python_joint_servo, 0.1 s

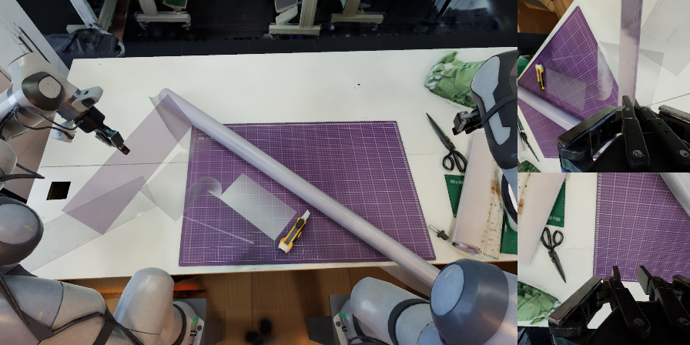R joints -28 -17 -1 -119 6 111 -36, 449 -530 404, 17 1 -99, -9 100 -1, 31. L joints 75 35 -62 -96 7 90 41, 511 452 240, -27 -46 -84, 44 72 -54, 4. Camera 8 32 1056, 45 -1 -89, -3 -100 0
right.servo_j([-0.482, -0.300, -0.025, -2.080, 0.099, 1.935, -0.630])
right.gripper.move(0.031)
left.servo_j([1.313, 0.616, -1.084, -1.669, 0.123, 1.576, 0.717])
left.gripper.move(0.004)

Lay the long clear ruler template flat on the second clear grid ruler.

right.servo_j([-0.484, -0.295, -0.027, -2.076, 0.099, 1.934, -0.631])
right.gripper.move(0.032)
left.servo_j([1.297, 0.689, -0.979, -1.554, 0.231, 1.424, 0.926])
left.gripper.move(0.000)
